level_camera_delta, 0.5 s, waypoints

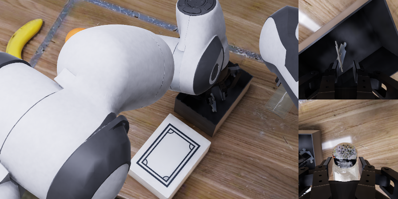R 296 857 422, -5 100 -7, 80 0 -61, 41. L 157 985 460, 22 97 -10, 94 -19 30, 24. Camera 1046, 0 91 42, 100 0 0

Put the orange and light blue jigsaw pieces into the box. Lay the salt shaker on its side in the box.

R501500499500500500460 L496496496500500500499
